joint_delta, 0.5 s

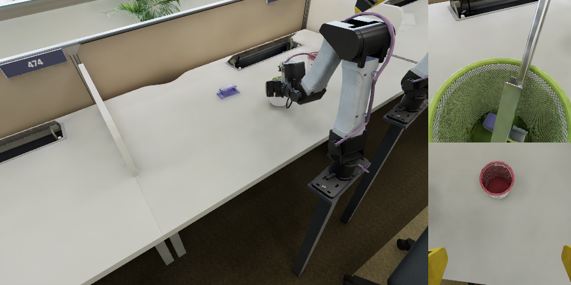R joints -12 78 98 -82 -6 -12, 283 -271 315, 47 1 -88, 2 -100 0, 94. L joints -20 101 31 46 15 6, 384 44 83, 74 -54 -39, -59 -81 1, 88. Camera -149 774 612, 60 -41 -69, -63 -77 -9

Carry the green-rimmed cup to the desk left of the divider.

R500500500500500500501 L520333513294477491475
